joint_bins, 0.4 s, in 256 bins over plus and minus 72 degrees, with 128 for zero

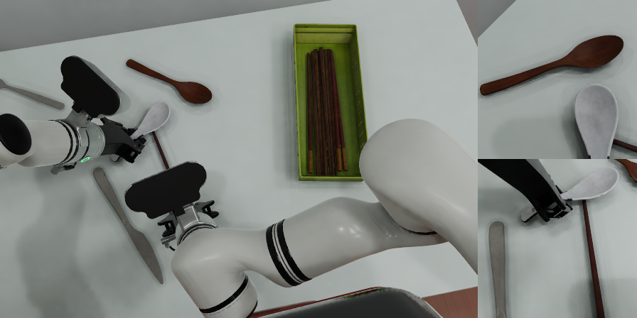R joints 77 128 -164 -62 31 65 102, 349 64 15, 50 8 -86, 16 -99 0, 6. L joints -56 -102 138 25 -105 -36 62, 497 123 15, 35 -37 -86, -83 -55 -10, 17. Camera 110 33 781, 37 -9 -92, -24 -97 0

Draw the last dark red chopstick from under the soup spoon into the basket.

130 122 132 101 128 149 136 0 128 128 128 128 128 128 128 57
